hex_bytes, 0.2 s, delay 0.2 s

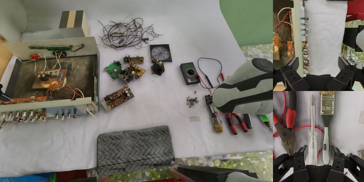R 400 695 269, 1 100 0, -99 1 -11, 49. L -410 424 129, -1 100 -4, 11 -4 -99, 85. Camera 723, 0 90 43, 100 0 0

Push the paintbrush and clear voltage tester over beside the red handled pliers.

80180673E7EA7FF808000800800800800800800001
